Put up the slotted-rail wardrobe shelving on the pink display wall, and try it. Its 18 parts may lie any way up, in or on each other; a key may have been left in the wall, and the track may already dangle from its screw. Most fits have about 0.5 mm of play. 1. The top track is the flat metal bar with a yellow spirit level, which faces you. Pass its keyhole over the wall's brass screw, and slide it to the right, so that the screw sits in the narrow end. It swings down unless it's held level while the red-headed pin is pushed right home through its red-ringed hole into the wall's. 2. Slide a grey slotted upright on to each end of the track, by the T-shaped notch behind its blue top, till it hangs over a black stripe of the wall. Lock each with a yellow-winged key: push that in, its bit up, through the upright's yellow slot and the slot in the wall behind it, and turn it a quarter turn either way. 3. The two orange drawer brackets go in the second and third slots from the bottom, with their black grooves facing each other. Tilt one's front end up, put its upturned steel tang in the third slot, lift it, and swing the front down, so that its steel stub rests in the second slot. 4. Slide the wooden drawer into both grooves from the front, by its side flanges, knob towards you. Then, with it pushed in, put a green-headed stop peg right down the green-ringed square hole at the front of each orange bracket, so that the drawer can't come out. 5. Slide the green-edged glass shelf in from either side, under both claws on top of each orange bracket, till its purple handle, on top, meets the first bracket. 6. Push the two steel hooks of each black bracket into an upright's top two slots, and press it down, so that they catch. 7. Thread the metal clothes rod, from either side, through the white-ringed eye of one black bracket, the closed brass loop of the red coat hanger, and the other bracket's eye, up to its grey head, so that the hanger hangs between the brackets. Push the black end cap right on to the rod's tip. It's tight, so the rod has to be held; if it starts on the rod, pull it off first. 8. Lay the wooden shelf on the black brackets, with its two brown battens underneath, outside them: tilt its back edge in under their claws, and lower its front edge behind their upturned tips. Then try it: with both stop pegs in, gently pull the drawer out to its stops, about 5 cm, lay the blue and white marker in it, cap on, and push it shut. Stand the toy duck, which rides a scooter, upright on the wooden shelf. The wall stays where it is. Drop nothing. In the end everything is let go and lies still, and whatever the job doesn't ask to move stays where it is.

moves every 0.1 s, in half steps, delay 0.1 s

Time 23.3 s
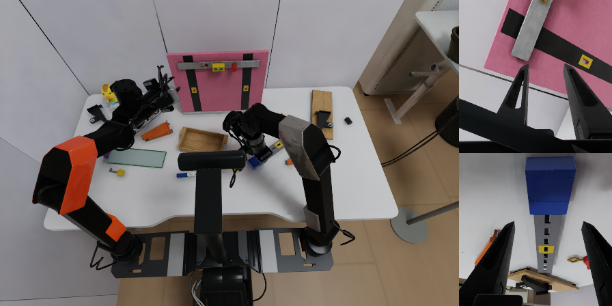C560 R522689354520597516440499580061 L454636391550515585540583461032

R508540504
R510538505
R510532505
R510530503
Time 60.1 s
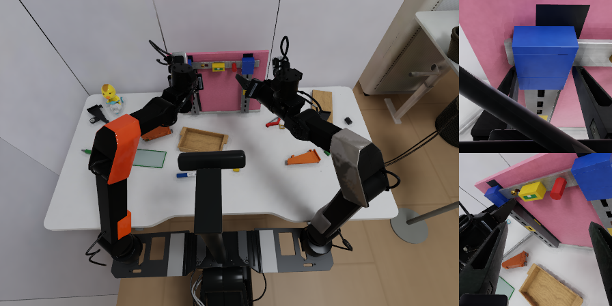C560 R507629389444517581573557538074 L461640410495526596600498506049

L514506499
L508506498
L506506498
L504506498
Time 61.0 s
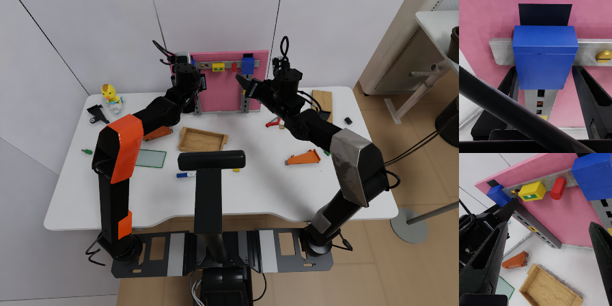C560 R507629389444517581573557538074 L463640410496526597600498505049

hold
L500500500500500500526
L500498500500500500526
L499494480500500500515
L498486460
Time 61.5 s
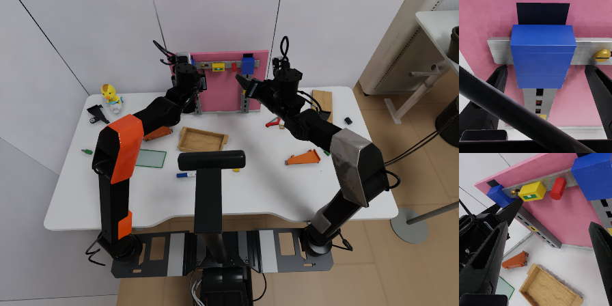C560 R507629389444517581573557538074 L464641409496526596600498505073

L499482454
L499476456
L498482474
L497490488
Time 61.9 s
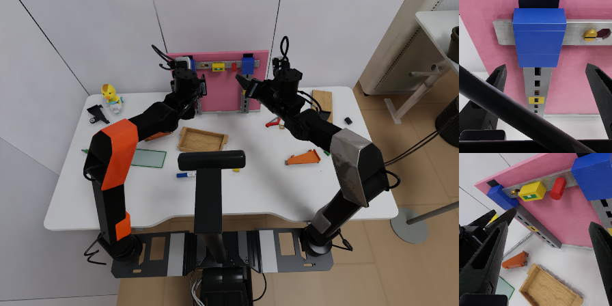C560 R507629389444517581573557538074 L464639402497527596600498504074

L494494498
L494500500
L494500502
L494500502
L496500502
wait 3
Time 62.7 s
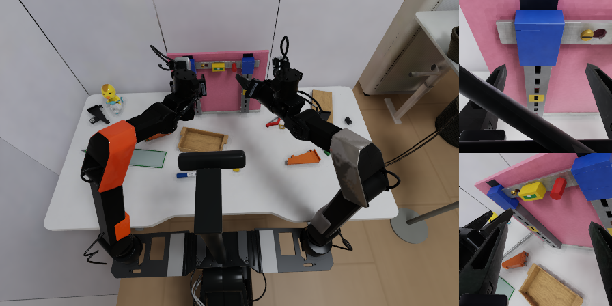C560 R507629389444517581573557538074 L464638401497526596600498504074

R488528493488502499472
R475556488476506499472
R460596471464510492482
R450622459457512487500
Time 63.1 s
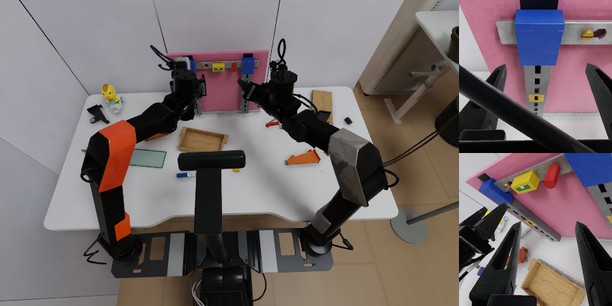C560 R505638388449528581575561525047 L464638401497526596600498504074

R452632441455514481500
R458630433457516477500
R467624420466518472500
R477620412472520466500
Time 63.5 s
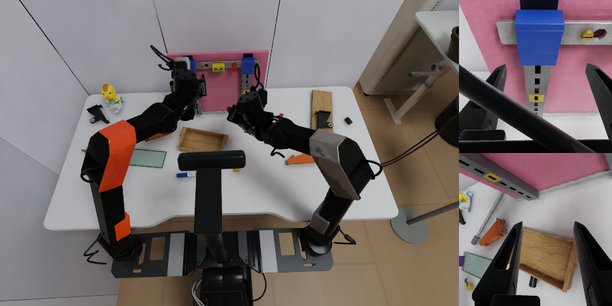C560 R498663376466557575584554497046 L464638401497526596600498504074

R490610397483520459500
R501602390489518451500
R509586380509512444500
R516574377526508439500
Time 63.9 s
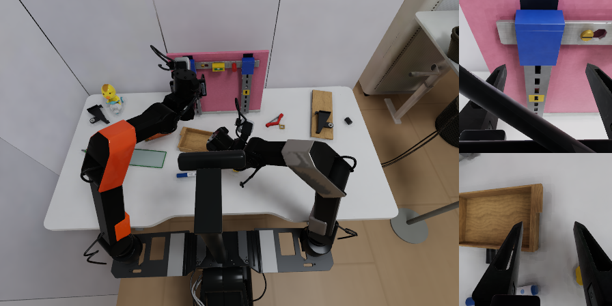C560 R498680359493567574593531480046 L464638401497526596600498504074

R511566388537494448500
R506564408541484456500
R508548438532484472500
R507536456523486479500
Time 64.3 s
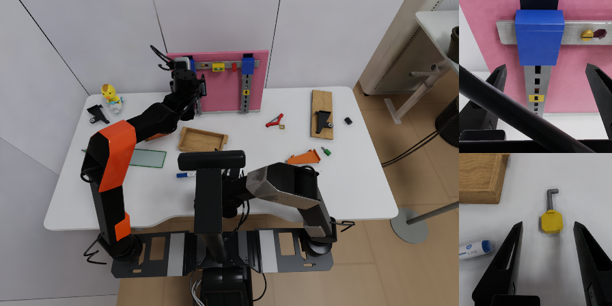C560 R500692339510545589599506486046 L464638401497526596600498504074

R503516480513492491500
R500508492504496496500
R498500498
hold
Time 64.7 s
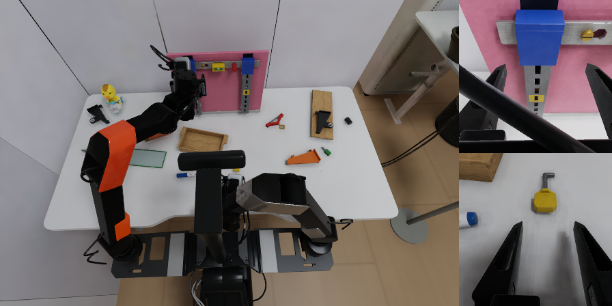C560 R501695336509538592600501490046 L464638401497526596600498504074

hold
R499504516502500500500
R498508532504500498500
R504512540
R506514538
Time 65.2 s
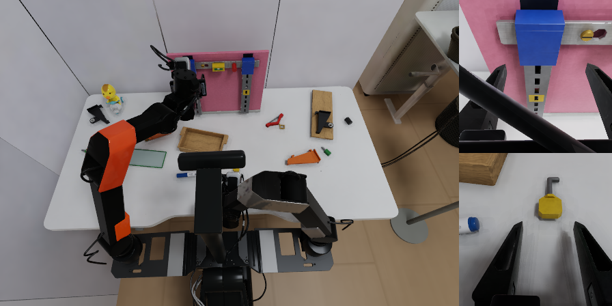C560 R500697340508536593600499492046 L464638401497526596600498504074

R508512531
R509508525
R505504514500502502493
R504502506500502502493
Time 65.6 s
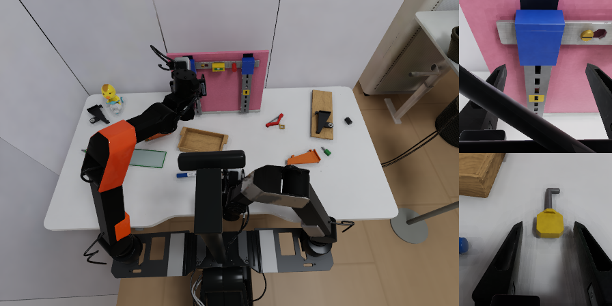C560 R501698345509536593600500491045 L464638401497526596600498504074

R500502502500500502488
R500502502500500502492
R500502500500500500474
R500500500500500500478
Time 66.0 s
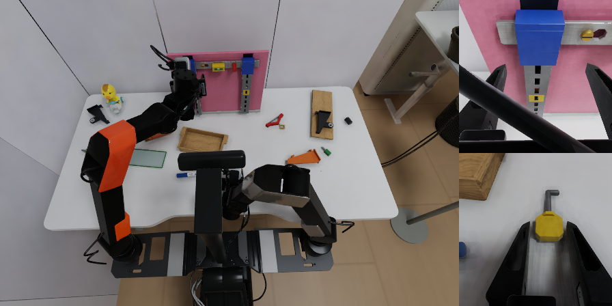C560 R501698345509535593600501490029 L464638401497526596600498504074

R500500500500500500487
R500500500500500500488
R500500500500500500488
R500500500500500500488
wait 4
R498472500 L497484476493520510500
R496444502500500498490 L495468452487540519500
R491432521497492482490 L483446415487554521500
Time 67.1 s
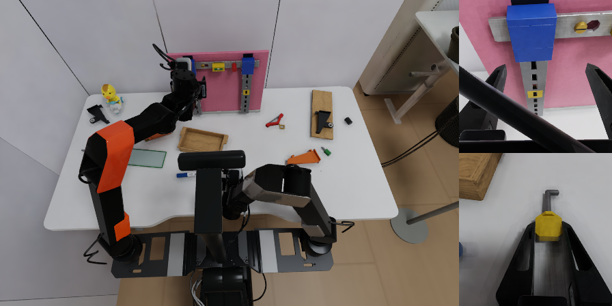C560 R502694345510536593600498490024 L466639397508533594599506490074

R490438539496486464490 L474432394489560519500
R495456556495486454490 L472440404495546512500
R496468562495484448490 L472452428500530506500
R500472568495484444490 L484476463500514502500
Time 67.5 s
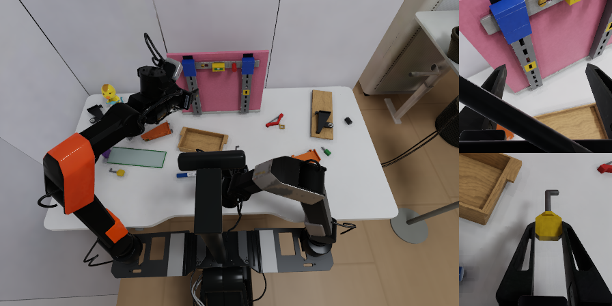C560 R501686353510536593595467502024 L463630382533540586590514459074

R504470570497484446490 L491492485
R508464571499484444490 L496500498
R512462571501484444490
R518458571501486444490
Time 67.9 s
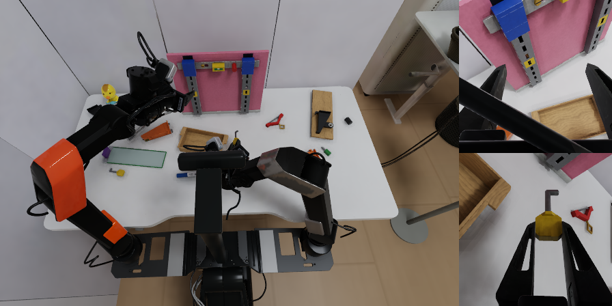C560 R501681366513533593569430515024 L462628379536540585588515456074

R524456572502488442490
R532450570502490440490
R534448568504492440490
R534448562503494446490
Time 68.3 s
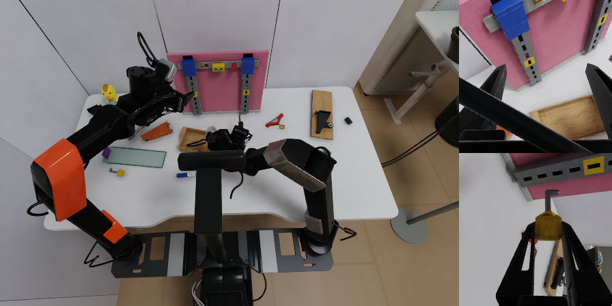C560 R506673379517526595528406521023 L462628379536540584588515456074

R533454554503496454490
R523468550504500472490
R513480547503502490490
R504492534
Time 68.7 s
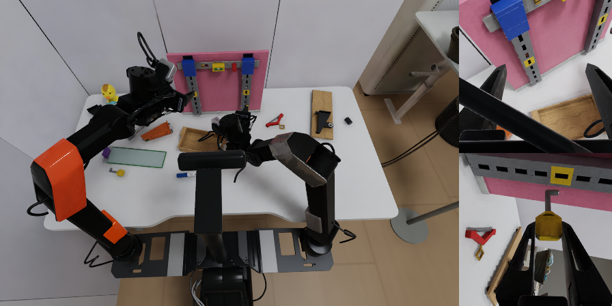C560 R511664391521519596500402520023 L462629379536540584588515456074

R501498522
R499500512
R499500510
R500502506
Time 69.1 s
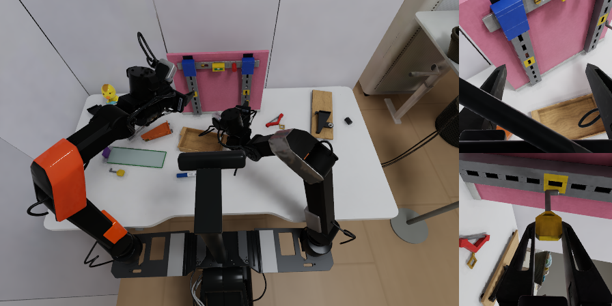C560 R511664393522519596500402520023 L462629379536540584588515456074

hold
hold
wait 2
R500498508
R501498512
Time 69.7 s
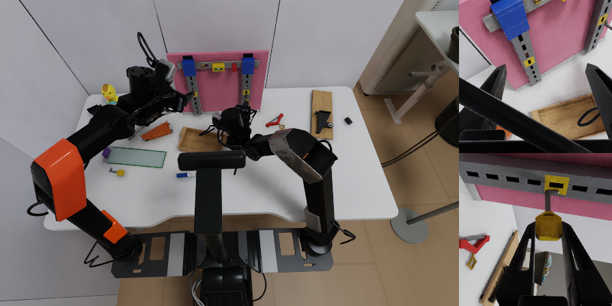C560 R511665394522519596500402520023 L462629379536540584588515456074

R503498510
R502500508
R500500508
R496500504
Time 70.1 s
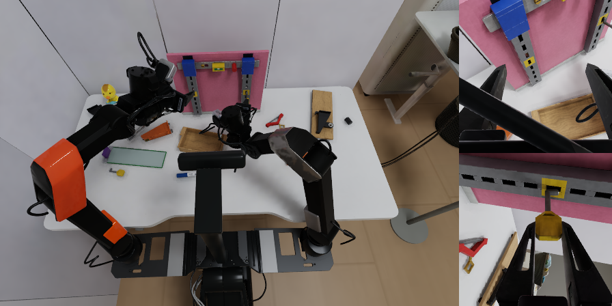C560 R511664396522519596500402520023 L462629379536540584588515456074

R500500500
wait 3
R494500500
R490498499500498500490
R496496500
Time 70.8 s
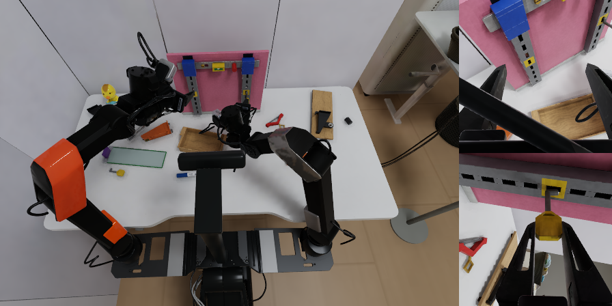C560 R511664396522519596499402520024 L462629379536540584588515456074

R504492500502500502490
R506492500
R506490500
R508486500
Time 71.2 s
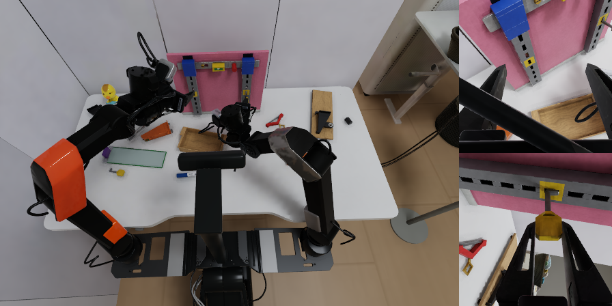C560 R511664396521519596500402520024 L462629379536540584588515456074

R506492502
R502498504504502502490
R500500506
R500500506
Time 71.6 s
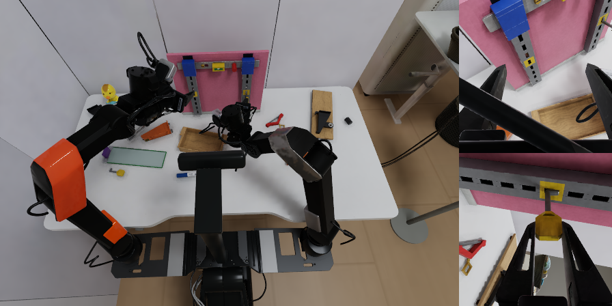C560 R511664397521519596500402519024 L462629379536540584588515456074

R500502506514502501490
R498506506522500501490
R500510506526500504490
R502514504524502503490
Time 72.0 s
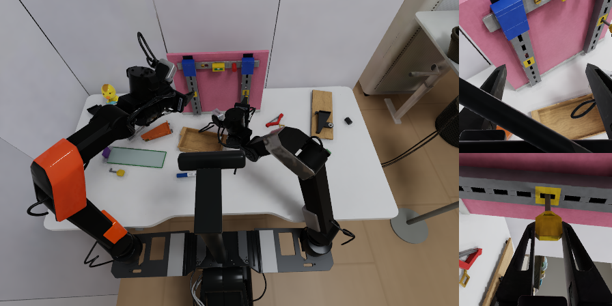C560 R510663398520509597501400509024 L462629379536540584588515456074

R502518502514502501490
R502514506
R501506510
R501502512
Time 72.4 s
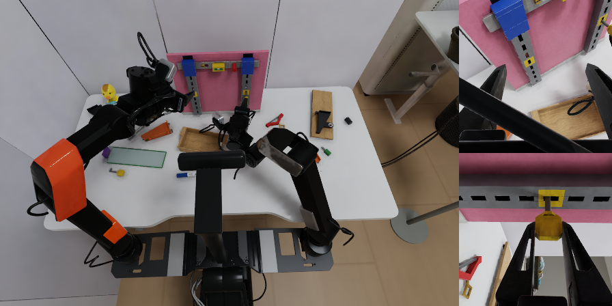C560 R511666399521501598501400500024 L462629379536540584588515456074

R501502510
R499500510
R500500508
R500500508
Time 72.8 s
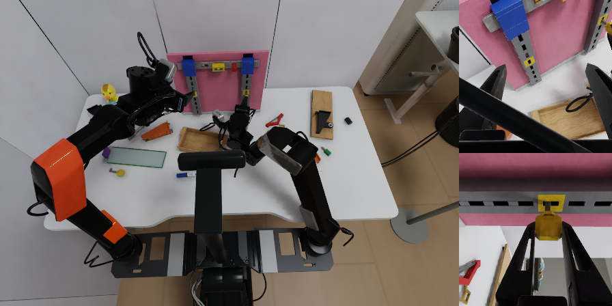C560 R511666401521500598501400500024 L462629379536540584588515456074

R501502512
R499500514
R499500516
R499500516
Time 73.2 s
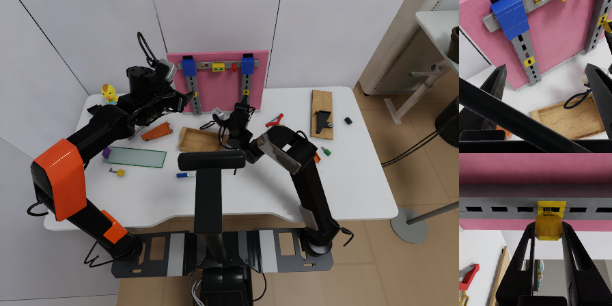C560 R511666404521501598501400500024 L462629379536540584588515456074

R499500512
R500500506
hold
hold
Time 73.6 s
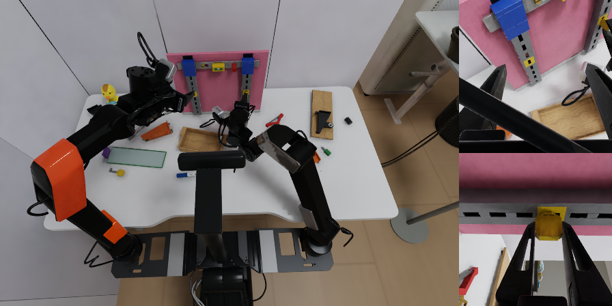C560 R510666405521501598501400500024 L462629379536540584588515456074

hold
R500500502499500518490
R500500502500500534490
R500500500497500552490
R498498500496500564490
R498498500494498572490
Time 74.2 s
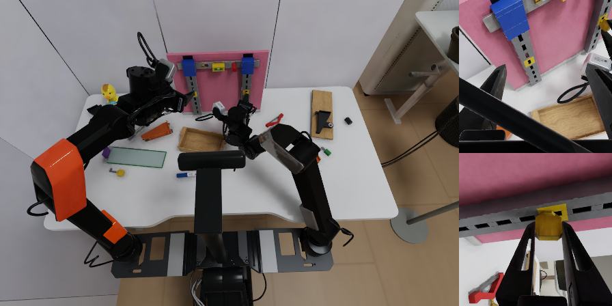C560 R510666405520507598531405501024 L462629379536540584588515456074

R500498500495498578490
R500498502495498580490
R500496502495500580490
R500498500495498578490
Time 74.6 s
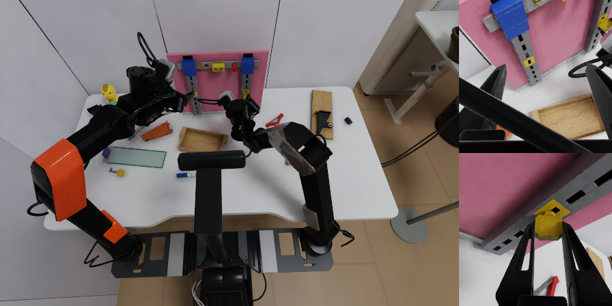C560 R511666405512520597578438503024 L462629379536540584588515456074

R502500500495498574490
R502500500496498562490
R500500500497498550490
R500500500498500532490
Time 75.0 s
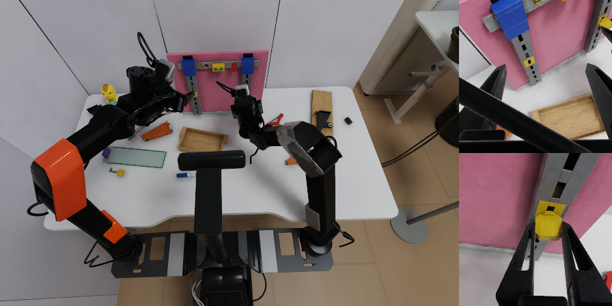C560 R511666405500525597598482505024 L462629379536540584588515456074

R500500500499500520490
R500500500499500510490
hold
hold
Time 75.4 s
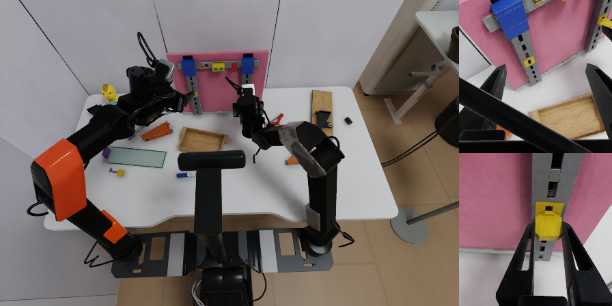C560 R511666405497526596600495505024 L462629379536540584588515456074

hold
R500498500500500500520
R500498500500500500520
R501494478500500500515
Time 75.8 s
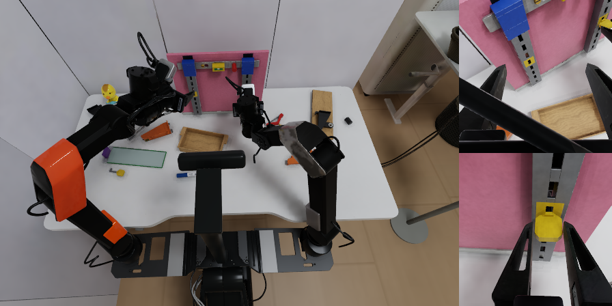C560 R511666405496526596600495505034 L462629379536540584588515456074

R501490458
R501486450
R497488454
R500496474
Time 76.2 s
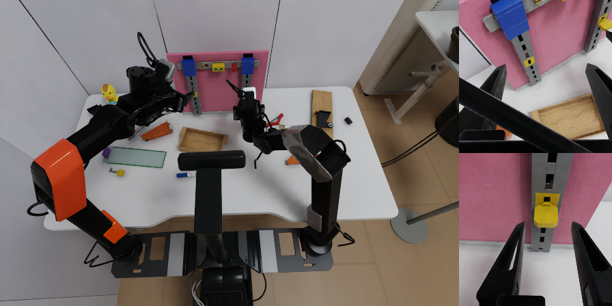C560 R511664399496526597600496505042 L462629379536540584588515456074

R499500488
R500502496
R500504496
R500504496
R500504496
hold
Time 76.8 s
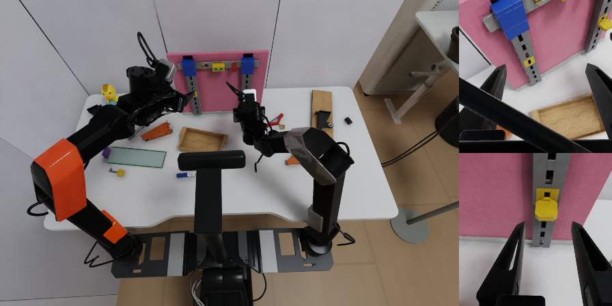C560 R511663397496525597600496505042 L462629379536540584588515456074

hold
hold
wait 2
L488534499484488495471
L476568499469474488471
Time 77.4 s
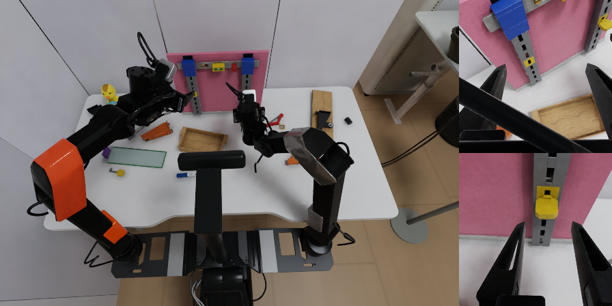C560 R511664397496526597600496505042 L462629379535541584589513456068

L453608489453452487483
L439634482443438484500
L428638467445428489500
L420632459450422493500
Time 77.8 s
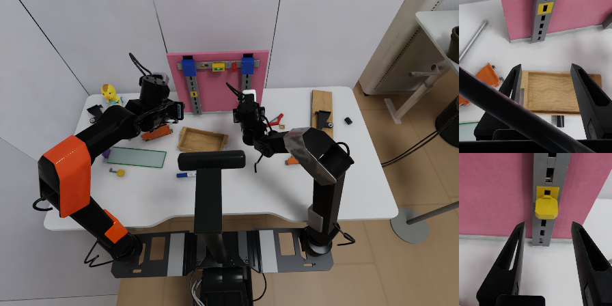C560 R511663397496526597600496505042 L452649376514564576599490490046

L415622447460418500500
L410618440466416506500
L404610430475416514500
L398604426483416521500
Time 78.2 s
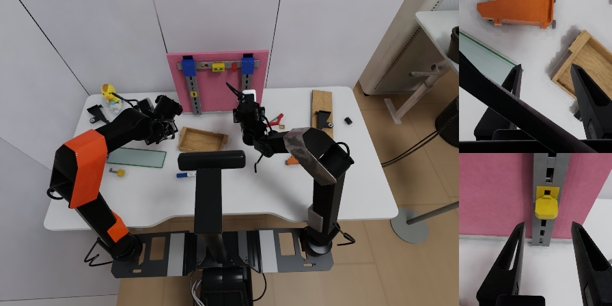C560 R511663397496526597600496505042 L435672366477581554586491551046

L395592415492420528500
L391584411500422532500
L401562414506436534500
L411544420510448537500
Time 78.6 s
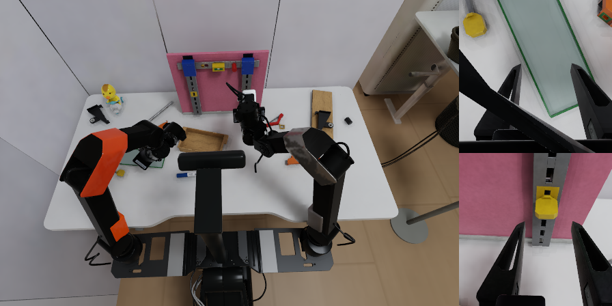C560 R511663397496526597600496505042 L412689348436572526538501592046

L435526442508466529500
L452516459505480522500
L475506480503490512500
L491502491
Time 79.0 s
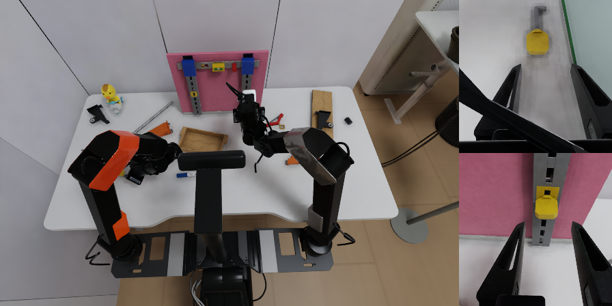C560 R511663397496526597600496505042 L403693340423561518522499598046

hold
hold
hold
L482512505502500502500
L463524508502502504500
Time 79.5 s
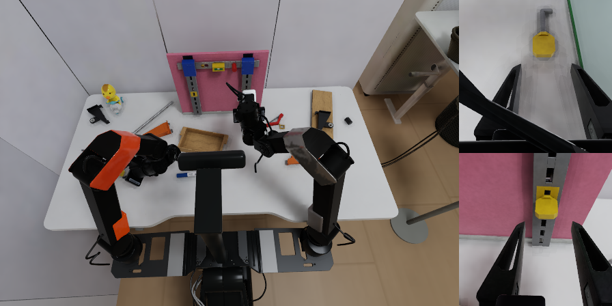C560 R511663397496526597600496505042 L402693339422560517521500598046

L456528505
L458524503
L474512500502496500492
L486504499502496500492
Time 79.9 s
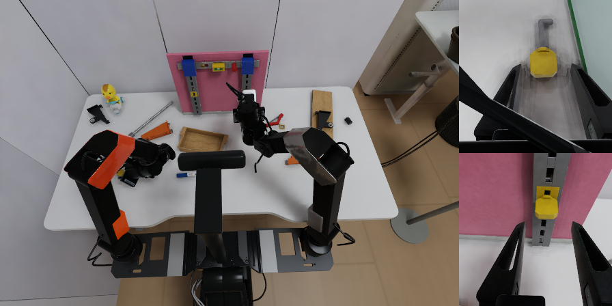C560 R511663397496526597600496505042 L395698341421559518522500597044

L496500500502500500489
L498500500502500500492
L500498500500500500475
L500498502500500500478
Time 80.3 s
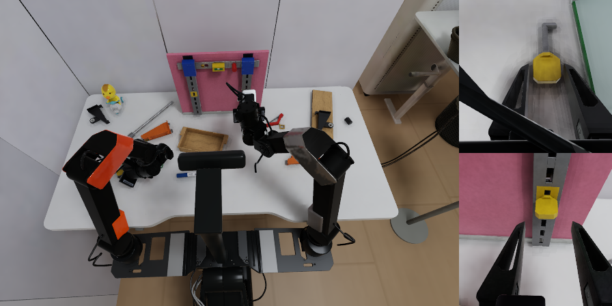C560 R511663397496526597600496505042 L394699340421559517521500598028

L500500500500500500487
L500500500500500500488
L500500500500500500488
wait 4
R481484487502494500500 L500470502
R461466476504488500500 L500442502
R439440454506478502500 L527442522515500481490
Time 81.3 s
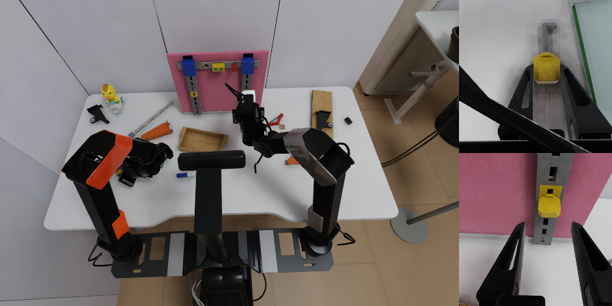C560 R509663395494526596600495507042 L394696340421559517521501598023

R427424443508474502500 L550456539528502464490
R434422440508474502500 L588468568542508440490
R443432444508476504500 L617470585553514425490
R461450457506484502500 L630454594555520423490
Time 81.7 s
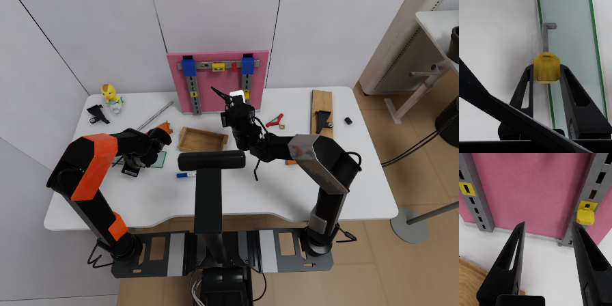C560 R497651385479522595597495522042 L405689349441575530520477595023

R470462468504488502500 L629438588552526431490
R483480485502494500500 L629444592550530437490
R494490496 L626458594550532441490
R498496500 L618474593547534449490
